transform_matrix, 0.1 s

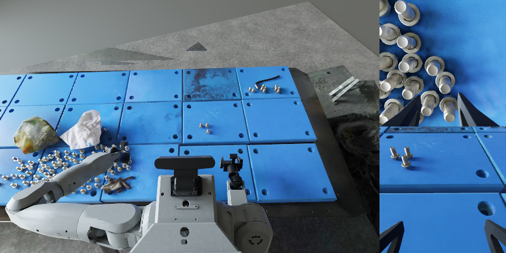R 442 -254 159, 92 0 -40, 0 -100 0, 89. L 454 425 127, 28 -4 -96, -16 -99 -1, 39. Camera -90 -26 1371, 54 2 -84, 0 -100 -2
right matrix: 0.399 0.002 0.917 0.442 0.004 -1.000 0.000 -0.254 0.917 0.003 -0.399 0.159; gripper: 0.089
left matrix: 0.947 -0.159 0.280 0.454 -0.156 -0.987 -0.035 0.425 0.282 -0.010 -0.959 0.127; gripper: 0.039

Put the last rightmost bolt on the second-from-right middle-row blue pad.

right matrix: 0.399 0.002 0.917 0.443 0.004 -1.000 0.000 -0.256 0.917 0.003 -0.399 0.159
left matrix: 0.947 -0.165 0.277 0.456 -0.159 -0.986 -0.045 0.420 0.281 -0.001 -0.960 0.106; gripper: 0.040
